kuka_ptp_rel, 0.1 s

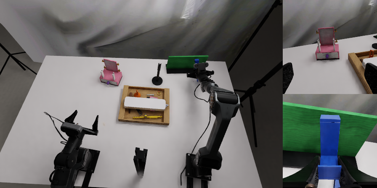R joints -8 125 -73 -17 -23 4, 580 -344 99, 89 2 -45, 9 -99 13, 23. L joints 2 -1 -1 -15 16 21, 168 273 214, 98 -14 -13, -16 -98 -11, 100. Camera -119 -6 930, 51 2 -86, 5 -100 0

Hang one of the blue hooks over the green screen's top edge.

R: PTP_REL {A1 -0.59, A2 1.25, A3 -0.84, A4 -0.20, A5 -2.10, A6 0.91}
R: GRIP(0.0)
